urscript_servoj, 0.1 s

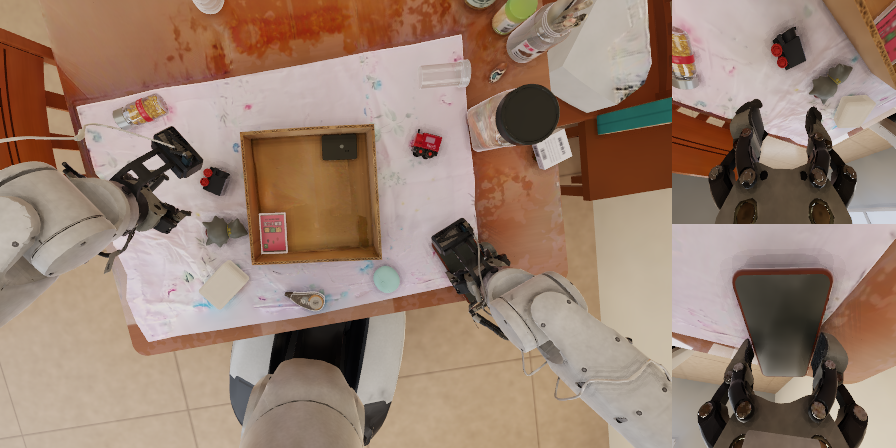R joints -11 -31 -18 -106 -17 10 60, 323 -258 14, 2 3 -100, 70 -72 0, 83. L joints 45 -26 -38 -106 22 -2 -82, 356 323 113, 2 -2 -100, -60 -80 0, 56. Camera 444 44 706, -13 -2 -99, 18 -98 0
servoj([-0.1892, -0.5424, -0.3137, -1.8490, -0.3041, 0.1830, 1.0541]) # right
rq_move(79) # right
servoj([0.7803, -0.4611, -0.6595, -1.8576, 0.3874, -0.0340, -1.4276]) # left
rq_move(135) # left

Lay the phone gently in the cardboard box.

servoj([-0.1407, -0.5032, -0.2916, -1.9106, -0.2849, 0.1862, 1.1094]) # right
rq_move(166) # right
rq_move(136) # left
